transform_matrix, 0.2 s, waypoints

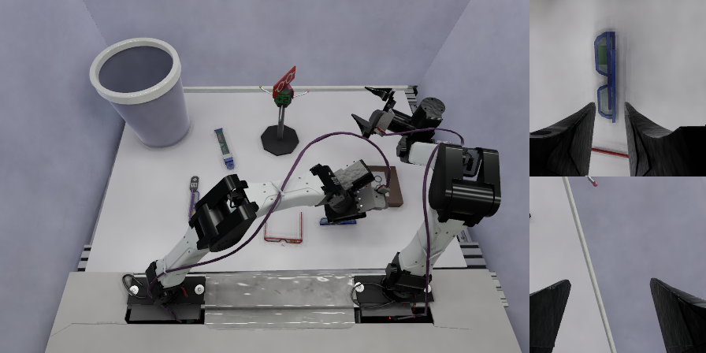R 498 -251 210, 55 83 0, 42 -28 86, 85. L 196 -178 57, 2 -49 -87, -100 -4 0, 29. Camera -112 42 851, 49 0 -87, -1 -100 0
right matrix: -0.718 0.423 0.553 0.498 0.478 -0.276 0.833 -0.251 0.506 0.863 -0.004 0.210; gripper: 0.085
left matrix: 0.032 -0.999 0.016 0.196 -0.873 -0.036 -0.487 -0.178 0.487 0.002 -0.874 0.057; gripper: 0.029

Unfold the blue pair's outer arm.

right matrix: -0.714 0.424 0.557 0.498 0.482 -0.279 0.830 -0.251 0.507 0.862 -0.005 0.211; gripper: 0.086
left matrix: 0.041 -0.999 0.011 0.194 -0.871 -0.041 -0.489 -0.178 0.489 0.010 -0.872 0.046; gripper: 0.016
